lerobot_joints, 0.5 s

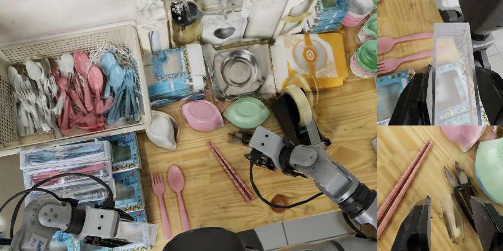R joints -12 -75 4 -34 57 50 24, 251 -156 50, 42 50 -76, 79 -61 5, 39. L joints -70 117 -82 -26 -56 -18 -77, 118 150 112, -30 -72 -63, -95 31 10, 42. Camera 106 23 907, 25 -5 -97, -18 -98 0
{"right_j1.pos": -12.1, "right_j2.pos": -75.2, "right_j3.pos": 4.1, "right_j4.pos": -33.9, "right_j5.pos": 56.7, "right_j6.pos": 50.1, "right_j7.pos": 23.8, "right_grip.pos": 49, "left_j1.pos": -69.8, "left_j2.pos": 117.1, "left_j3.pos": -82.2, "left_j4.pos": -26.4, "left_j5.pos": -55.5, "left_j6.pos": -18.3, "left_j7.pos": -76.6, "left_grip.pos": 52}

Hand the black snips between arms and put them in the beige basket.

{"right_j1.pos": -35.0, "right_j2.pos": -76.9, "right_j3.pos": 22.0, "right_j4.pos": -29.8, "right_j5.pos": 48.6, "right_j6.pos": 60.4, "right_j7.pos": 34.4, "right_grip.pos": 48, "left_j1.pos": -59.7, "left_j2.pos": 119.5, "left_j3.pos": -96.6, "left_j4.pos": -9.9, "left_j5.pos": -57.8, "left_j6.pos": -42.0, "left_j7.pos": -75.3, "left_grip.pos": 0}
